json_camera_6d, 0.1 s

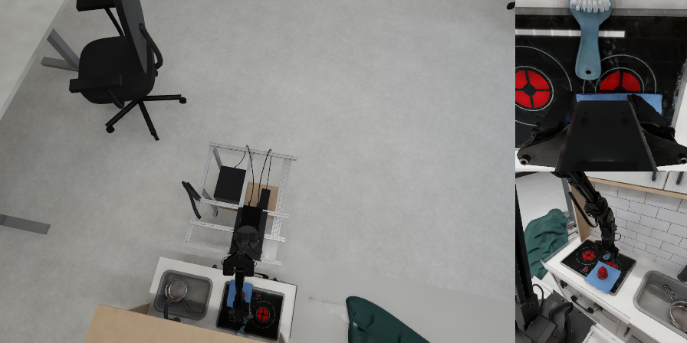R -66 608 1188, 0 34 94, -98 -17 7, 49. Camera 1434, 0 -33 -94
{"arm": {"position": [-0.066, 0.608, 1.188], "rotation": [-0.183, 0.924, -0.337, -0.983, -0.171, 0.065], "gripper": 0.049}}

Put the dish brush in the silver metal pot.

{"arm": {"position": [-0.062, 0.627, 1.184], "rotation": [-0.201, 0.923, -0.329, -0.980, -0.190, 0.067], "gripper": 0.044}}
